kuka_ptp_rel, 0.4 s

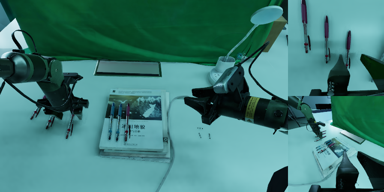R joints 14 86 -35 -66 -39 44, 335 -89 170, 58 71 -39, 77 -63 -1, 36. L joints -7 104 -63 4 44 -9, 357 282 33, 13 2 -99, 6 -100 -1, 56. Camera 5 53 518, 68 -2 -73, 2 -100 4

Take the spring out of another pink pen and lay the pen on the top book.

R: GRIP(36.3)
L: PTP_REL {A1 0.11, A2 0.10, A3 0.23, A4 -0.15, A5 -0.08, A6 0.42}
L: GRIP(56.5)
